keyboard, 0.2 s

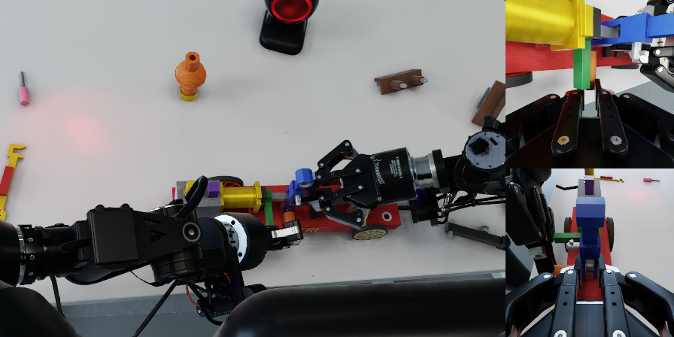R 204 783 331, -87 50 -6, -8 -2 100, 20. L 187 812 270, 66 69 28, 71 -70 6, 14. Camera 883, 15 89 42, 99 -16 0

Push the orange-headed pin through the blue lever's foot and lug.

R> r1 x20 L> r1 w1 z15
